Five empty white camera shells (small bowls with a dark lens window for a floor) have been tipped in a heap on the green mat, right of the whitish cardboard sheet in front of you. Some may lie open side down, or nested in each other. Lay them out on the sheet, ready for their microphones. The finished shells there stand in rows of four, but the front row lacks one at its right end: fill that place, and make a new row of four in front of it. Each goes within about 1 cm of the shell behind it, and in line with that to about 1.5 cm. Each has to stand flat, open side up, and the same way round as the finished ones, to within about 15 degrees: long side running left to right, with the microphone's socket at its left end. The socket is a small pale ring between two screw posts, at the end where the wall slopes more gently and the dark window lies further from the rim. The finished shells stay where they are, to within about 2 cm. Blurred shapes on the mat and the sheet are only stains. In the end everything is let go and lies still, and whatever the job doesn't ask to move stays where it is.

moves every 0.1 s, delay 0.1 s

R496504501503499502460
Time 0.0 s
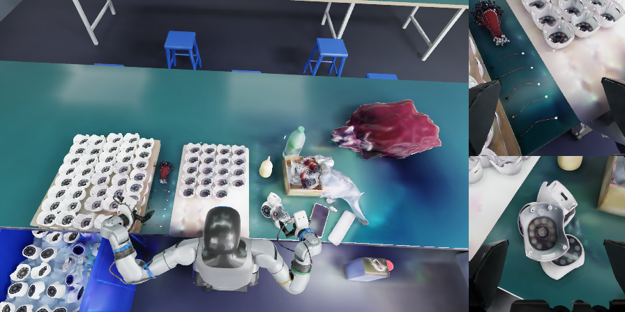C557 R568759340467556576593504537082e565757275 L416745344542557571588495453082e421734280

R491508502505497503460
R488510503507496504460
R489509504507496503472
R494506503505497501484e491501490
R495506503505498500495e493498489
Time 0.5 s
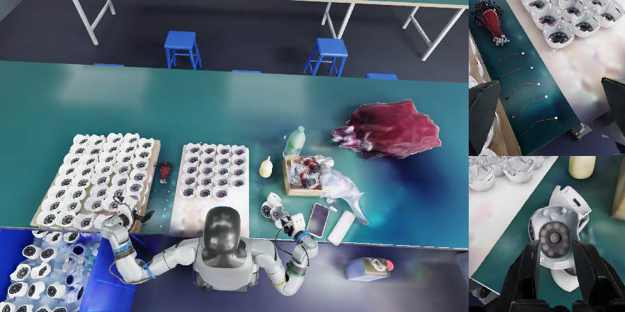C557 R564763341461547579591507541024e559762274 L416745344542557571588495453082e421734280

R491506502505496502500
R490505504507496503500
R491506503505497502500
R493506502504497501500
R494506501504498501500
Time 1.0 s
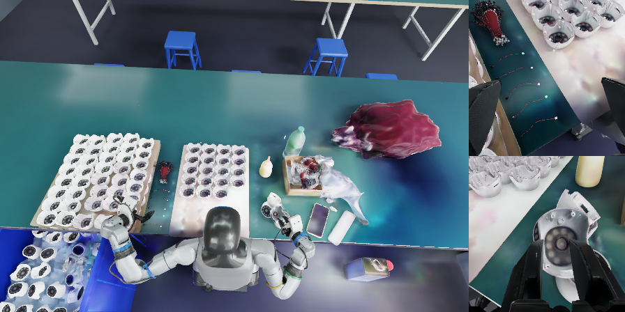C557 R560766342455539581589508545022e555763271 L416745344542557571588495453082e421734280

R495505501503498501500
R495505500503498501500e496498494
R495504500502498500500e498496494
R495503501503498501500
R493501502504498501500
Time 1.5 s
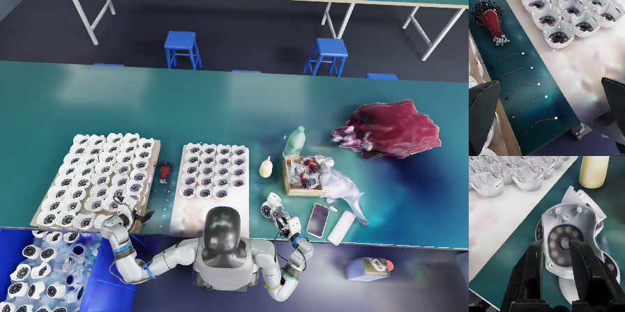C557 R559768342454535581588507547022e552763270 L416745344542557571588495453082e421734280

R494502501503498501500
R495502501
R496503501502498500500
R496503501
R496503500502498501500
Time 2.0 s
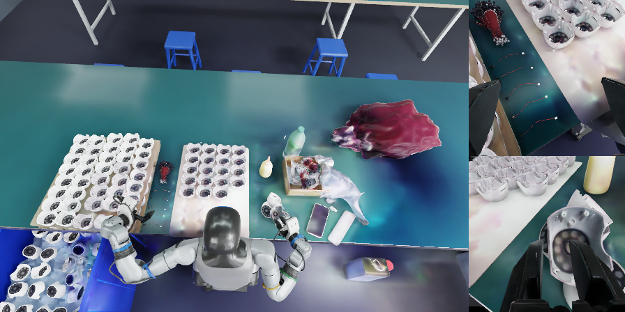C557 R558769343452531582587508548022e550764270 L416745344542557571588495453082e421734280

R496502500502498501500
R496502501503498501500
R495502501503498500500e499498497
R495502501e499498496
R495502500502498500500
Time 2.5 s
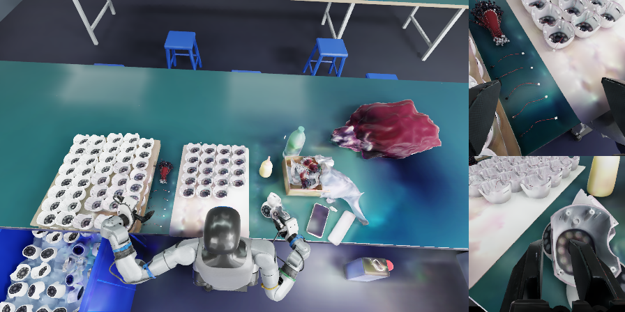C557 R556771343450529582586507550022e549765270 L416745344542557571588495453082e421734280

R495499501503499501500
R496499500
R497499500
R498499500
hold
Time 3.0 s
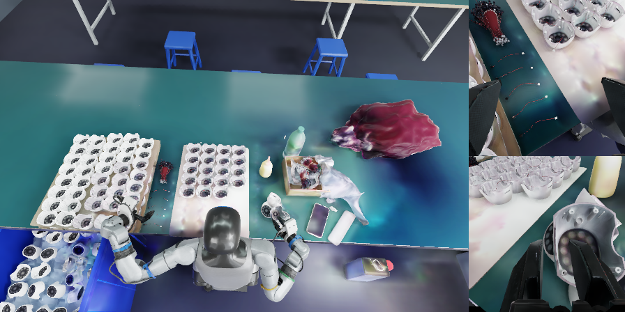C557 R556771343449526582586507551022e548765270 L416745344542557571588495453082e421734280

hold
hold
hold
hold
hold
hold
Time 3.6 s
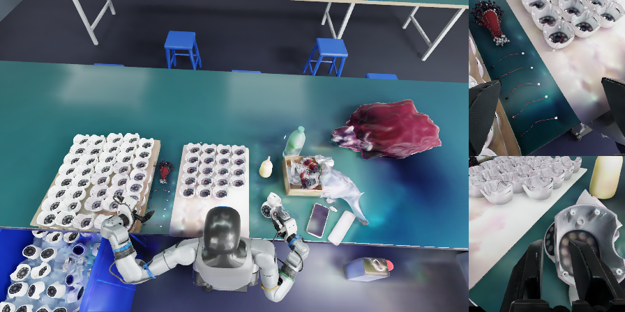C557 R555771343449526582586507551022e548765270 L416745344542557571588495453082e421734280

R497501504
R495502509501500498500
R493503513
R492505514
R493504512
R495504509
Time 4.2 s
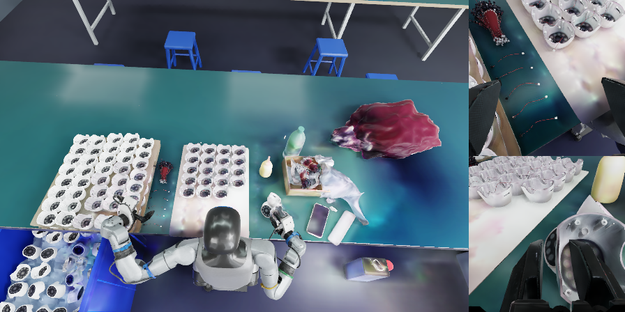C557 R553772347449526582586505551022e548766272 L416745344542557571588495453082e421734280

R496503508
R496503507
R497502505
R498501503500500500478
R499500502500500500478
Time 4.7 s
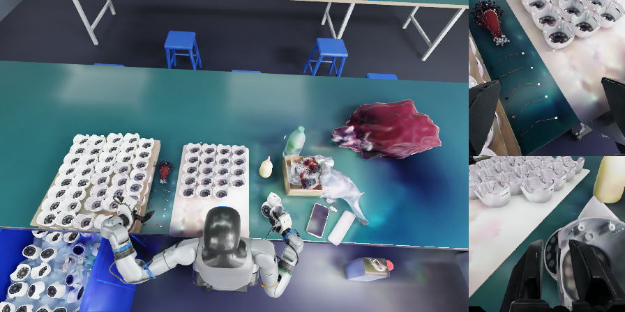C557 R551773350449526582586505551010e548767273 L416745344542557571588495453082e421734280

R499500502500500500491
hold
hold
hold
R501497500
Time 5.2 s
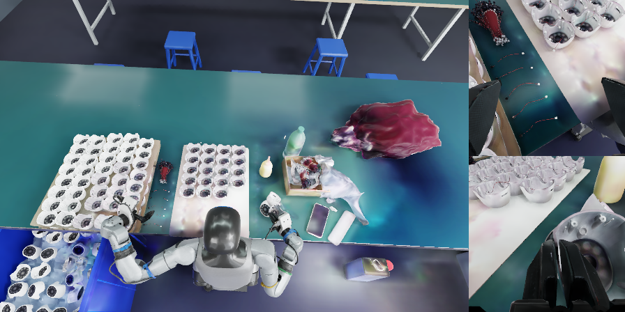C557 R551773350449526582586505551005e548767273 L416745344542557571588495453082e421734280

R501495498
R502492498
R501489499
R500487499
R500485500
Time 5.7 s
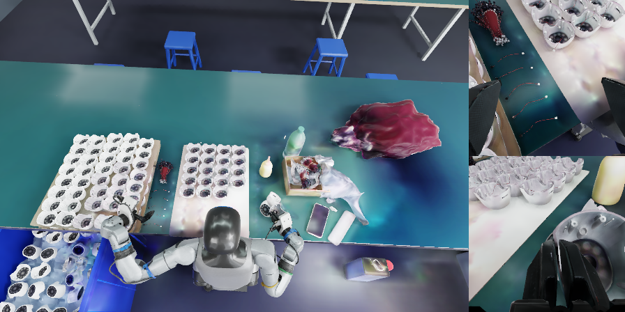C557 R551771350450527582586505551005e549767274 L416745344542557571588495453082e421734280

R500480500
R500477500
R500472499
R500469499
R500478499e517492504
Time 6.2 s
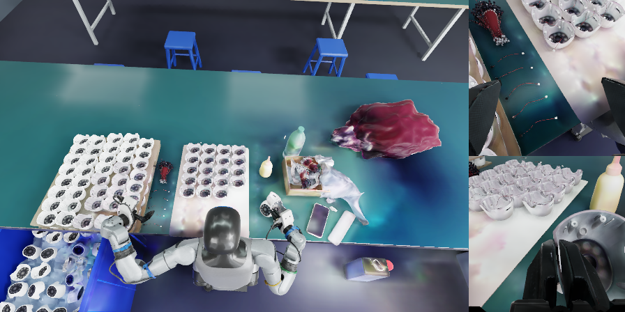C557 R551760350449527582586504552005e554766275 L416745344542557571588495453082e421734280

R501490499e509494500
R501497499
R502499500
R502500499
hold
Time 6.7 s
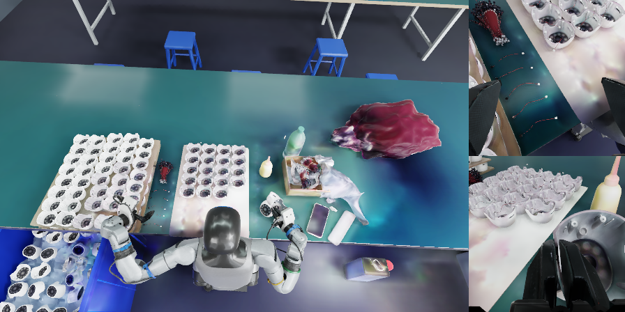C557 R551757350449527582586505551005e557764276 L416745344542557571588495453082e421734280

hold
hold
hold
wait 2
R494501501499497499496
R488501501498495498496
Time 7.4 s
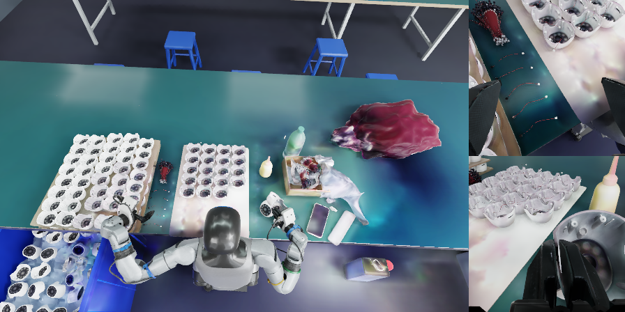C557 R551757350449527582586505551005e558764276 L416745344542557571588495453082e421734280

R482503501498493497496
R480503501498493497496
R481503502498493496496
R482504502498494496496e510494503
R487503501498496498496e508493499
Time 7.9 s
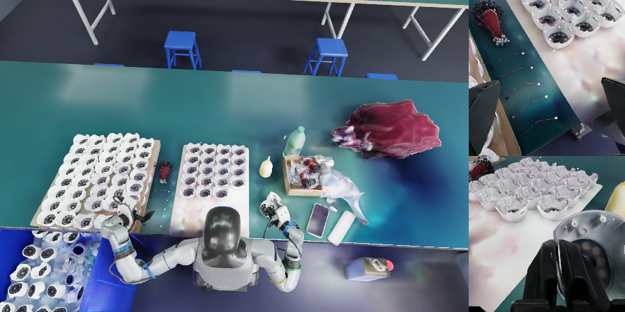C557 R544758351444532576581501559005e560763278 L416745344542557571588495453082e421734280

R485502500498495499496
R484501501499494498496
R482503501498493497496
R481504501498493497496
R481504501497494497496
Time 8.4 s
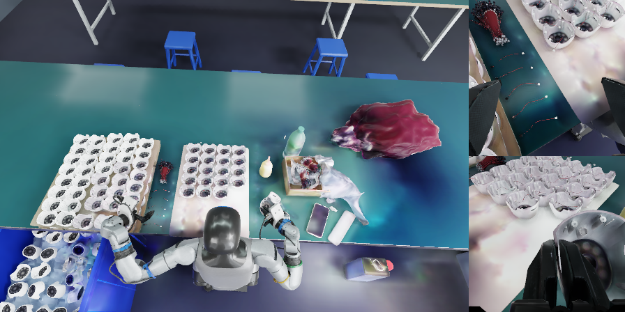C557 R538759351439536570575500566005e564761280 L416745344542557571588495453082e421734280

R481504501497494497496e516485506
R485502500498495498496
R485501500499495499496
R485501501499495498496
R481502501499493497496
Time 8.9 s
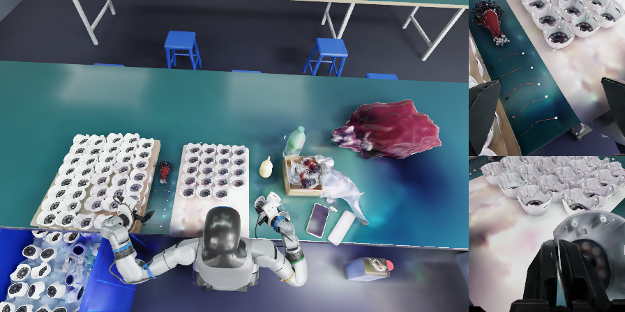C557 R532760352436542564570499571004e570756284 L416745344542557571588495453082e421734280

R480502500499493497496
R480502500499493497496
R480502500498493497496
R486501500499495499496
R487504499498495498496
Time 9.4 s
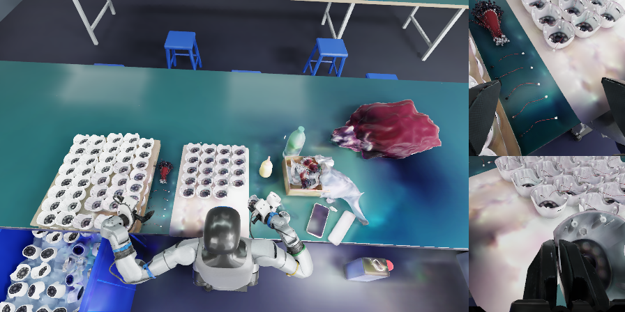C557 R524761352432546557563497578004e574752291 L416745344542557571588495453082e421734280

R487505500498495497496
R484505501498494496496
R484506501497494496496e504492523
R484506501497494496496e504491524
R484506501497494497496
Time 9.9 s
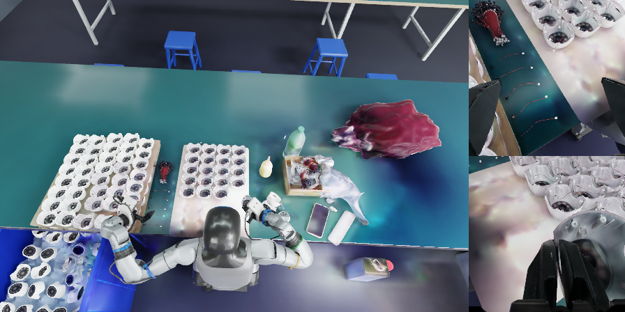C557 R517762353430552549555496583004e575751300 L416745344542557571588495453082e421734280

R488504501498496499496
R490506501497497497496
R488507502498496497496
R485507503498495497496
R485509502497495496496
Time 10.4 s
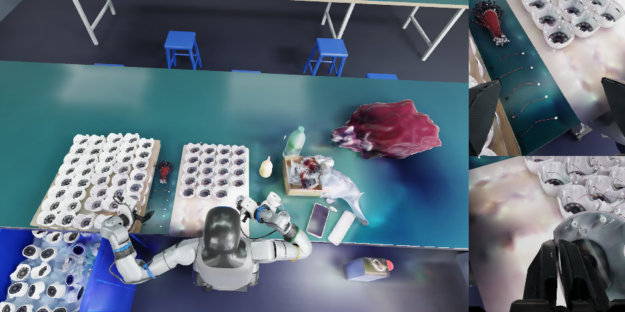C557 R511764353428554543549496587004e575750308 L416745344542557571588495453082e421734280

R486508503498495496496e493498523
R485508501498494496496e493498522
R489507502498496497496
R488506503499496497496
R487507502499495496496
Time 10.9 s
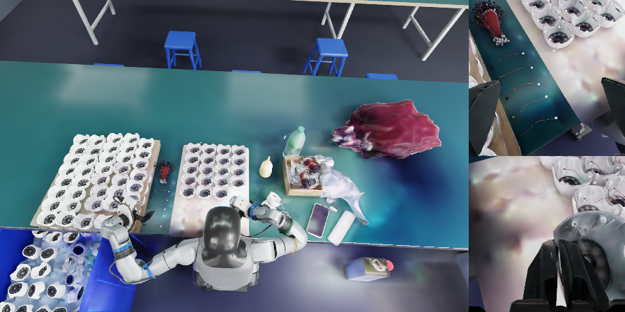C557 R505767353427560534541498591004e571750318 L416745344542557571588495453082e421734280

R485507503499494496496
R486507504499494496496
R486508504499495496496
R486507505500495495496
R488506504500496496496
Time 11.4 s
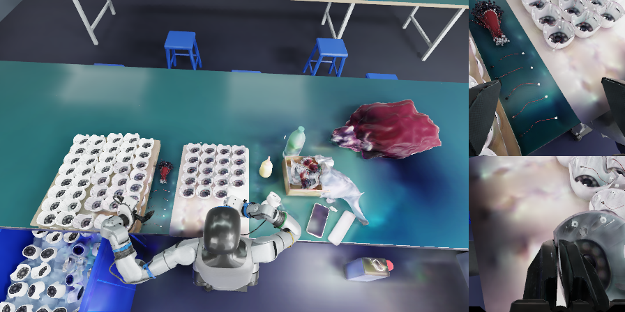C557 R497771353427564524531500595004e566751325 L416745344542557571588495453082e421734280

R489505506501496496497
R488505506501496496497
R485505506501494496496
R485506505500494496497
R485505505500494496497
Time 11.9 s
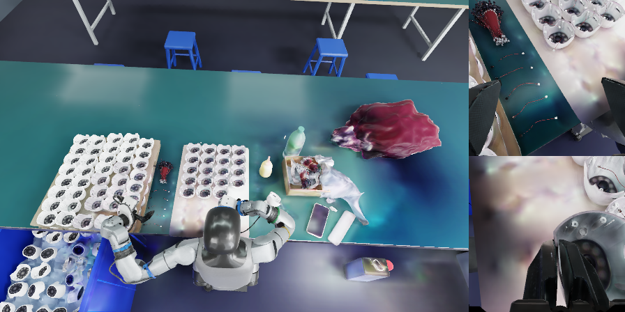C557 R492774353429568517524501597004e560751331 L416745344542557571588495453082e421734280

R485505505501495496497
R487503505501496497497
R492505506502497498497
R496506507502498499497e499496504
R496506508503499500497
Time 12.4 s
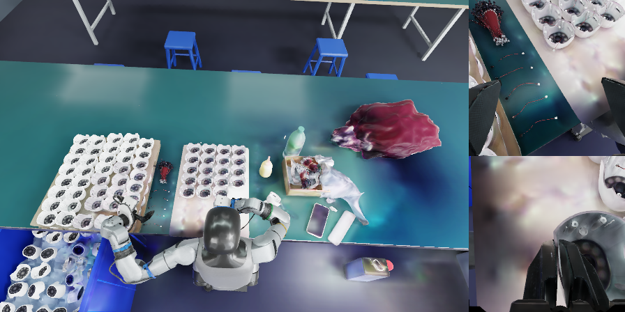C557 R488778354431571511518503598004e556751334 L416745344542557571588495453082e421734280

R497505508503499500497
R496503507504499500497
R497503507504499500497
R497503507503500500497
R496502506503499501497
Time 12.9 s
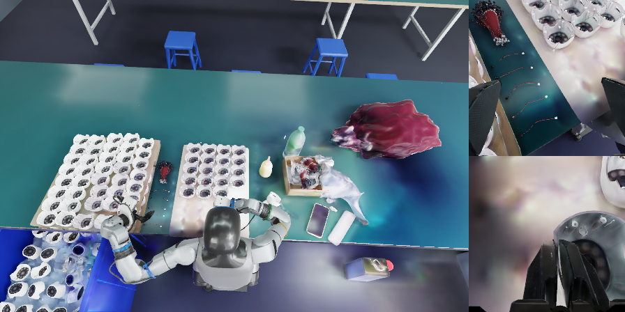C557 R488781355431572511518502598004e557751334 L416745344542557571588495453082e421734280

R497501506503500501497
R497500506503499501497
R497500506503499500497
R497499506503499500497
R497499506504500500497
